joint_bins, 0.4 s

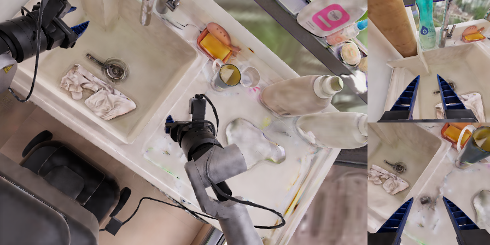R joints -54 -80 51 -123 107 -60 115, 397 -188 85, 36 28 -89, 57 -82 -3, 78. L joints -3 10 6 -138 -167 -78 -84, 440 230 110, 82 -9 -56, -14 -99 -4, 46. Camera 245 -72 848, 18 -16 -97, 58 -78 24

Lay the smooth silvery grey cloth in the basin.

146 102 121 135 113 152 129 255 128 128 128 128 128 128 128 114
